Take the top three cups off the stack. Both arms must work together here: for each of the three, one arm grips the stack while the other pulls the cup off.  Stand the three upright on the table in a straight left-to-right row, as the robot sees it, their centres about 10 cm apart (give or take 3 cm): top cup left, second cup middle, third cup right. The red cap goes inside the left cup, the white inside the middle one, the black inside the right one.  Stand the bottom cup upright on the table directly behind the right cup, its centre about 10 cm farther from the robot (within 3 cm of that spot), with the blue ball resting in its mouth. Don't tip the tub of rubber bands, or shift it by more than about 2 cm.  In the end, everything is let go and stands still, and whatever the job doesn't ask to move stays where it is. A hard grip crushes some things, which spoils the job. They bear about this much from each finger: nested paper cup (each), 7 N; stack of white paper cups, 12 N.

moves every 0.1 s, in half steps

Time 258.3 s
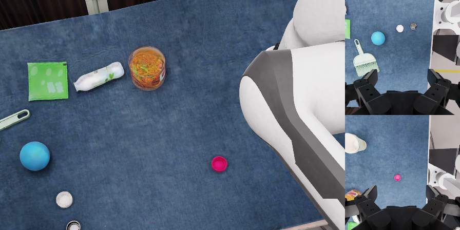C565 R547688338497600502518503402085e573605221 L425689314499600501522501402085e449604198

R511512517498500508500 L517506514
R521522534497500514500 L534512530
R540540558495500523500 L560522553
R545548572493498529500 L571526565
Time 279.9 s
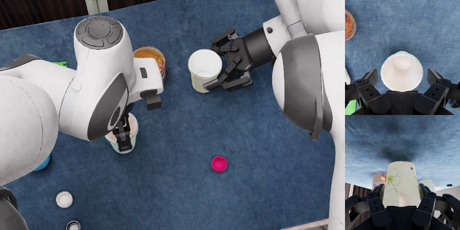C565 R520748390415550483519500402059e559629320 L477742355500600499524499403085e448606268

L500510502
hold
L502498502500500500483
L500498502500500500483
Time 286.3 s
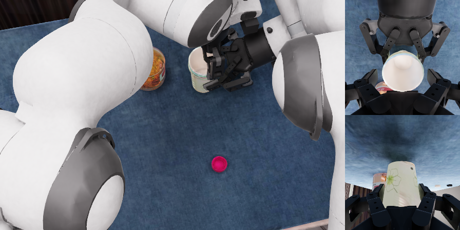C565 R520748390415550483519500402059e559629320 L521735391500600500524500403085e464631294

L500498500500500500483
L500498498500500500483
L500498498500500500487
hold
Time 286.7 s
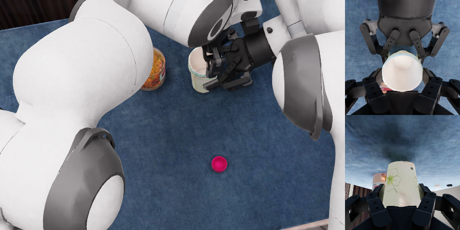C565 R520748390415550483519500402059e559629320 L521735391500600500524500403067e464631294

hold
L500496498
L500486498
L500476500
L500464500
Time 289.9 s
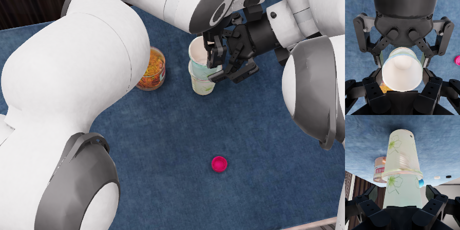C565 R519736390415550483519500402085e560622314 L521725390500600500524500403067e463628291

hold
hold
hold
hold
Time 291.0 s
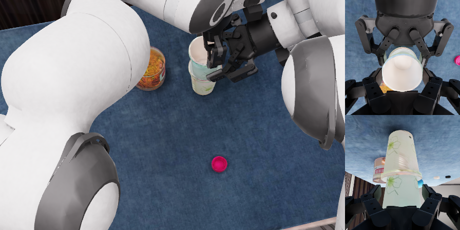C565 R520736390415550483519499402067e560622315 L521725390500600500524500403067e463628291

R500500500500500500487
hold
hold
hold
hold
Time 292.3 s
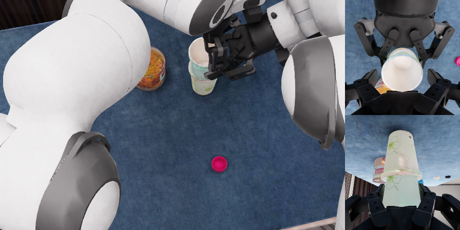C565 R520736390415550483519499402059e560622315 L522727390500600500524500403085e463628292

hold
hold
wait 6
L500502502
L498504502
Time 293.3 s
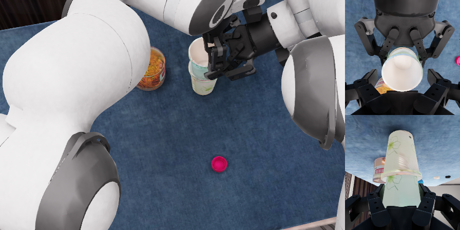C565 R520736390415550483519499402059e560622315 L521726390499600500524500403085e463628292

L498504500
hold
L502502502500500498483
L502500502500500498483
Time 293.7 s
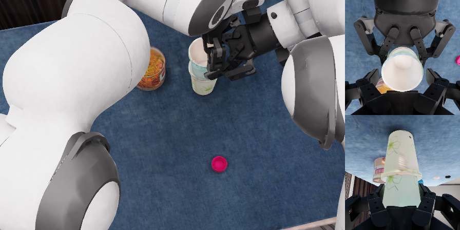C565 R520736390415550483519499402059e560622315 L521727391500600500524500403076e463628292

L502500500500500500487
L502500498
L500498500
hold
L500496500
L500496500
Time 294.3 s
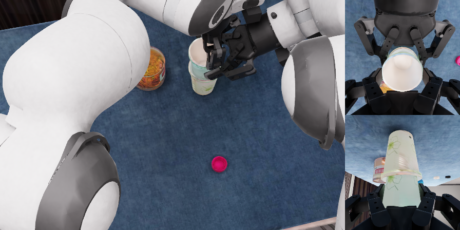C565 R520736390415550483519499402059e560622315 L521727390500600500524500403068e463628292

L500496500
L500496500
L500496500
L500496500
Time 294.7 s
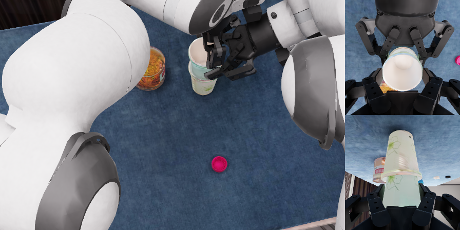C565 R520736390415550483519499402059e560622315 L521726391499600500524500403068e463628292

L500496500
hold
L500492500
L500488500
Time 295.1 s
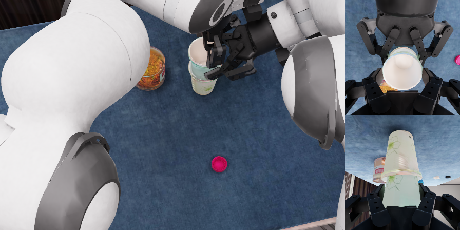C565 R520736390415550483519499402059e560622315 L521725391499600500524500403068e463628291

L500484500
L500484498
L500486498
L500488500
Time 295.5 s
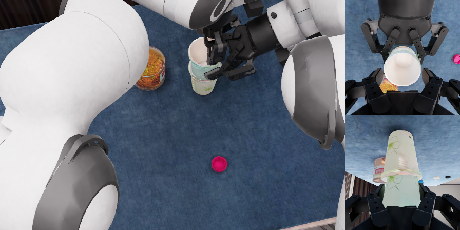C565 R520736390415550483519499402059e560622315 L521722391499600500524500403068e463627291

L500494500
hold
hold
hold
hold
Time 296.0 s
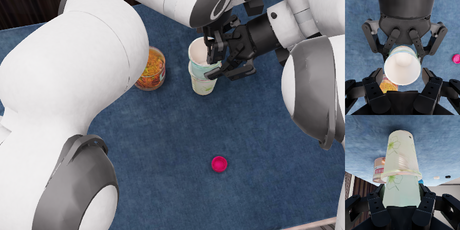C565 R520736390415550483519499402059e560622315 L521721390499600500524500403068e463627291

L500504500500504498517
L500508500500506498517
L500512500500506500513
L500512500500506500505
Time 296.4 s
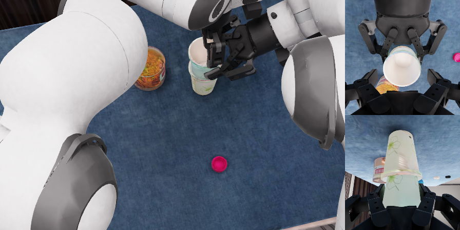C565 R520736390415550483519499402059e560622315 L521723390500600499520499402085e463627291

L502512502
L499512504500504500500
L500512502500506500500
L500512502502506500500
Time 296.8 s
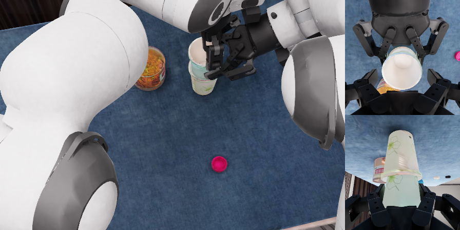C565 R520736390415550483519499402059e560622315 L521725390500600499516499401085e463628292

L500510502502506500500
L500512502500506500500
L500506502
L502502502
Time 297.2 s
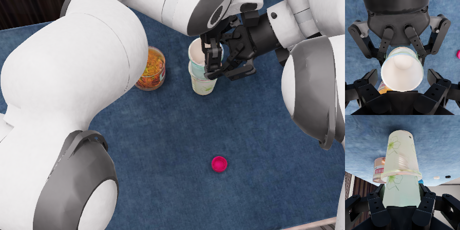C565 R520736390415550483519499402059e560622315 L521727390500600499513499401085e463628292

L502500502
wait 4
L500498500
hold
hold
hold
L500498500500500500483
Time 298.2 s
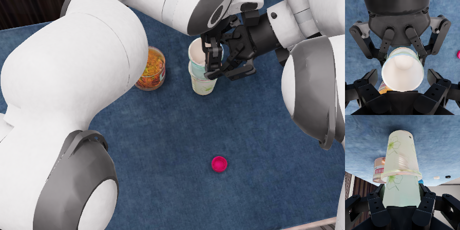C565 R520736390415550483519499402059e560622315 L521727391500600499513499401083e463628292

L500498500500500500483
L500498500500500500487
hold
L500498500
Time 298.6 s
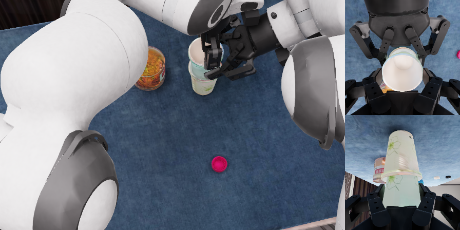C565 R520736390415550483519499402059e560622315 L521727391500600500513500401067e463628292

hold
L500498500
L500498500
L500498500
L500496500
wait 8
L500484500
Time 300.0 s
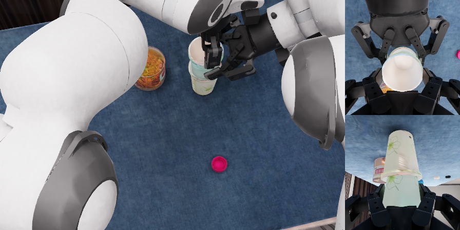C565 R520736390415550483519499402059e560622315 L521726391500600500513500401067e463628292

L500470500
L498444498
L498432498
L497424497
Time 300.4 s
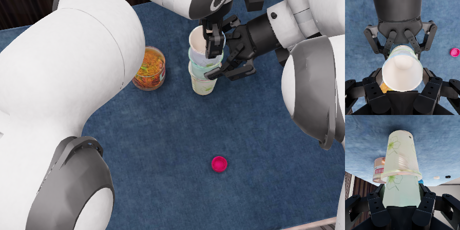C565 R520736390415550483519499402059e560622315 L521714391500600500513500401067e462624289

L497424497
L472446477
L450468460
L427498442
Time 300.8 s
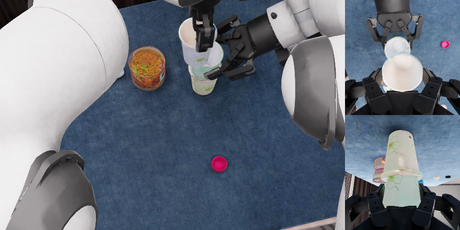C565 R520736390415550483519499402059e560622315 L514703385500600499513499401067e458617282

L426512440
L428528438
L431534443
L434542446
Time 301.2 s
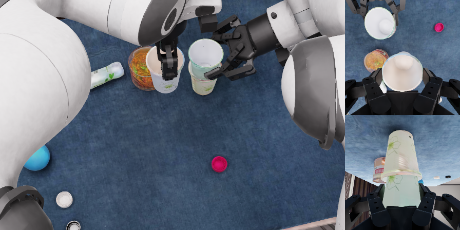C565 R520736390415550483519499402059e560622315 L499709373500600499513499401067e452607270

L434546446
L438552449
L439556451
L446564457
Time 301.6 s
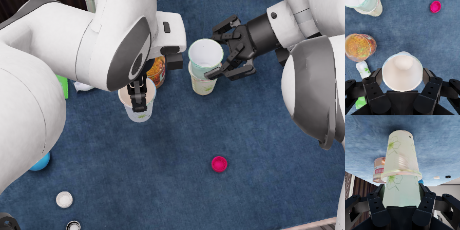C565 R520736390415550483519499402059e560622315 L485720362500600499513499401067e449604263

L450570460
L460570468
L468570476
L484558488
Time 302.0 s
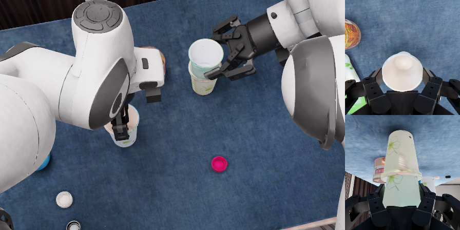C565 R520736390415550483519499402059e560622315 L478735355500600499513499401067e448604264

L491550496
L496534501
L498526502
L500514502
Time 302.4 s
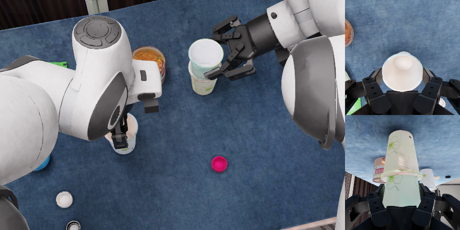C565 R520736390415550483519499402059e560622315 L477742355500600499513499401067e448606268

L500504502
L500498502502500500518
L500500502502500500518
L498500500502500502514
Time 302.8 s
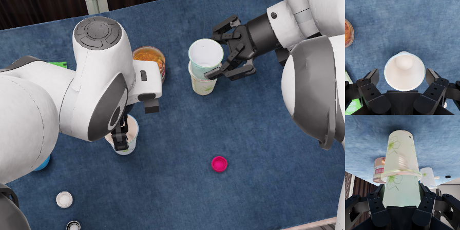C565 R520736390415550483519499402059e560622315 L477742355500600500513500401082e448606269

L498500500500500502505
hold
hold
hold
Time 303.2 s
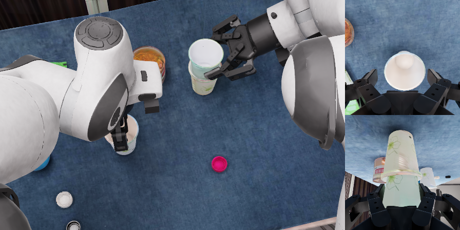C565 R520736390415550483519499402059e560622315 L477742355500600500513500401085e448606268

L505480503
L509458506
L532436524
L549434536
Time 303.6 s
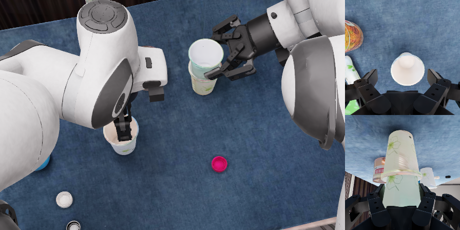C565 R520736390415550483519499402059e560622315 L481732359500600500513500401085e449605266

L567446550
L569458557
L574472562
L576476564
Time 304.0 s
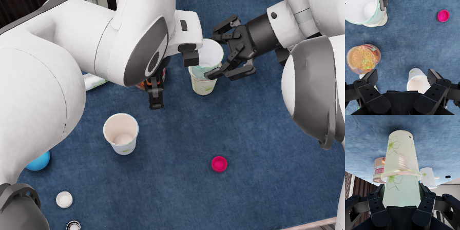C565 R520736390415550483519499402059e560622315 L496723370500600500513500401085e452609272

L578484565
L577488567500498500500
L575500566
L574506564
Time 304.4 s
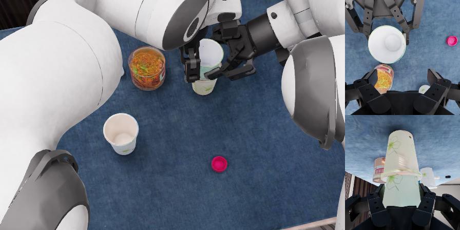C565 R520736390415550483519499402059e560622315 L513722383501600500514500401085e458618283

L558518552
L546526543
L523530524
L511526515
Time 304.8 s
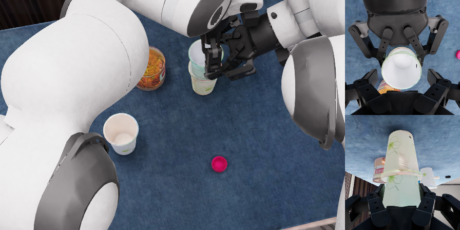C565 R520736390415550483519499402059e560622315 L521727390501600499514499401085e463627291

L501514504
L499504504
hold
hold
L500500502500498502500
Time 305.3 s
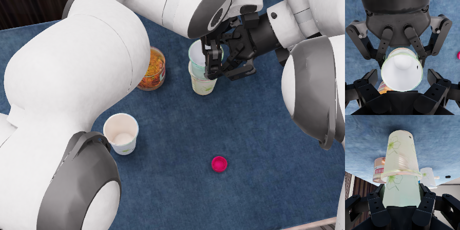C565 R520736390415550483519499402059e560622315 L521728390500600499514499401085e463628292

L500500502498498502500
L500500502494500499500
L502502502494500499500
hold
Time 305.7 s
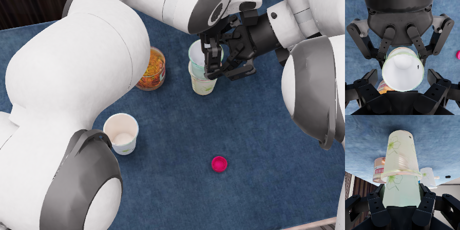C565 R520736390415550483519499402059e560622315 L521728391500600497514497401085e464630293

hold
L500498498500500500483
L498498498500500500483
L498498498498500500487
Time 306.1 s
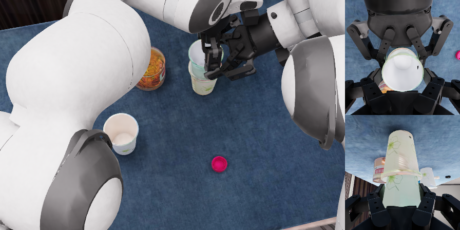C565 R520736390415550483519499402059e560622315 L521728391500600497514497401070e464630293

hold
L500498500
hold
hold
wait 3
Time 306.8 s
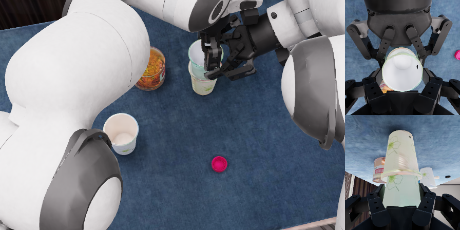C565 R520736390415550483519499402059e560622315 L521728390501600496514496401068e463630293

R498500500500500500527
R498500500500500500527
R500500500500500500524
R500500500500500500514
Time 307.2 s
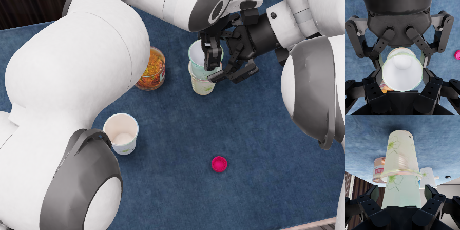C565 R519736390415550483520499402082e560623315 L521728390501600496514496401068e463630293

R500522500500500500505
R500542500
R500556502 L500508500502498500500
R499546504 L500514500
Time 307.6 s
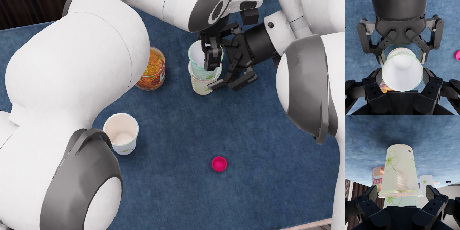C565 R520745389415550483520499402085e560626318 L521729390501600496515496401068e463630293

R501530504 L500518500
R500514502 L500510502
R500514502 L500508502504500501500
R500516502 L500510502
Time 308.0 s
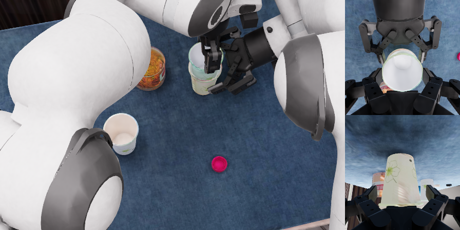C565 R520748390415550483520499402085e560629320 L521731390501600497515497401068e464631294

R500520502 L500514500504498501500
R500518502 L500510500
R499510504 L500504502
L498508502503498503500
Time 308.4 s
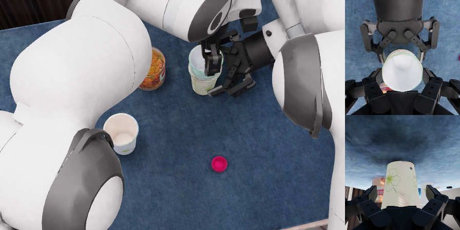C565 R520751390415550483520499402085e560630321 L521733390501600498515498401068e464631294

L498512502
L500518500
L500510500
hold
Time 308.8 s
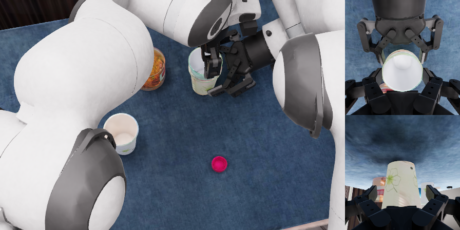C565 R520751390415550483520499402085e560631321 L521735390500600499516499401068e464631294

hold
hold
hold
hold
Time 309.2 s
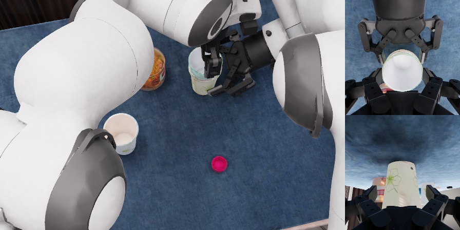C565 R520751390415550483520499402085e560631322 L521735390500600499516499401068e464631294

R500498500500500500475
R500498500500500500475
R500498500500500500478
R500498498500500500488
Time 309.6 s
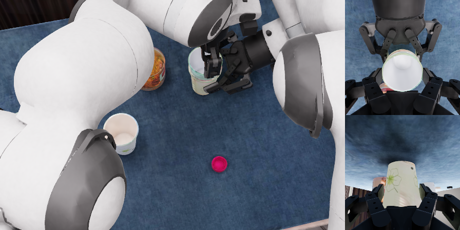C565 R520751390415550483520500402061e560631322 L521735390500600499516499401068e464631294

hold
hold
R500490498
R500484500
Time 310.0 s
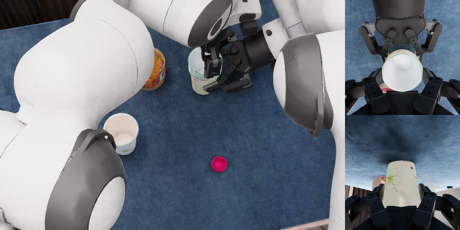C565 R520750390415550483519500402060e560630321 L521735390500600499516499401068e464631294

R500486500
R500496498
R501502496 L500486500
L500472500
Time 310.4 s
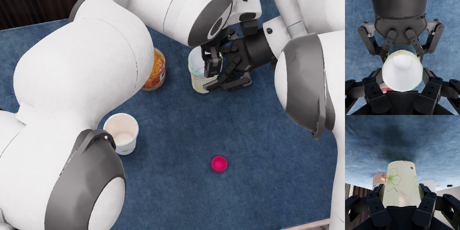C565 R520749390415550483519500402060e560629321 L521733391500600500516500401068e464630293

L500450500
L502444498
L502460498
L500472498
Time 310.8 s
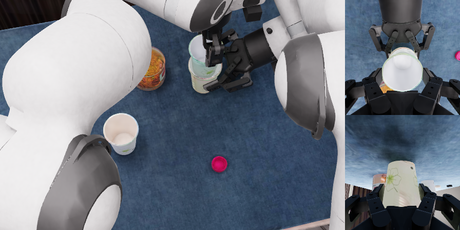C565 R520749390415550483519500402060e560629321 L521724391499600500516500401068e464627291

L500476498
L500470498
L500474498
L502484498
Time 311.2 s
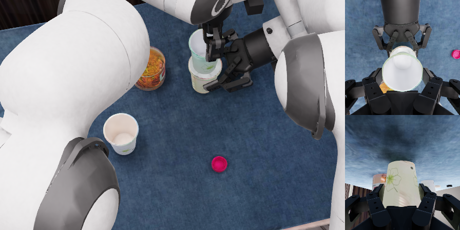C565 R520749390415550483520500402060e560629321 L521719391499600500516500401068e463626290

L502492500
L502490500
L500488498
L500484498
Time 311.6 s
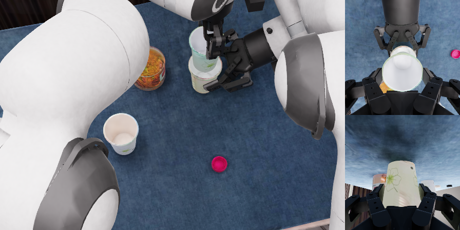C565 R520749390415550483520500402060e560629321 L521717391499600500516500401068e463625289

L500484498
L502490498
hold
hold
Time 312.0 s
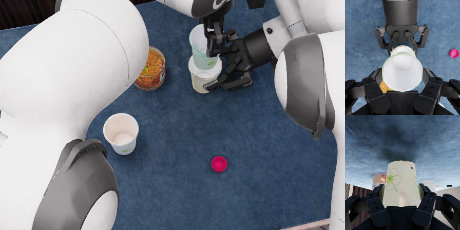C565 R520749390415550483520500402060e560629321 L521715391499600500516500401068e463625289

hold
hold
hold
hold
hold
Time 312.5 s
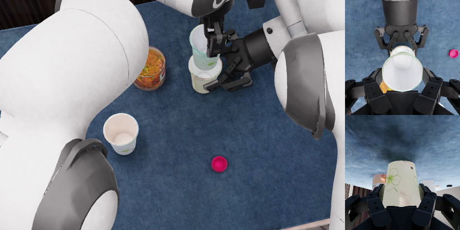C565 R520749390415550483520500402060e560629321 L521715391500600499516499401068e463624288

hold
L488500483
L475502464
L457508437
L450514423
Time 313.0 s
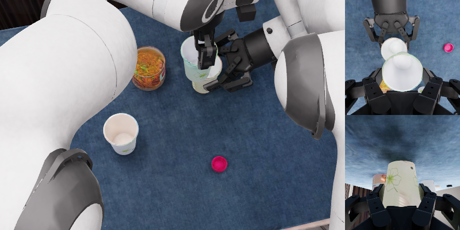C565 R520749390415550483520500402060e560629321 L515716382499600499516499401068e460618283

L447528416
L449536419
L453554428
L457564435
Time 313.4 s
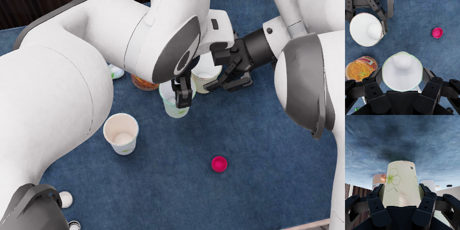C565 R520749390415550483520500402060e560629321 L505725366499600499516499401068e455609273

L471570456
L480568471
L490554490
L495544497
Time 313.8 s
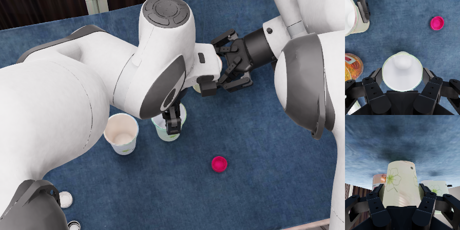C565 R520749390415550483520500402060e560629321 L502738360500600499516499401068e455610274

L498530500
L498524500
L498512502
L500504502
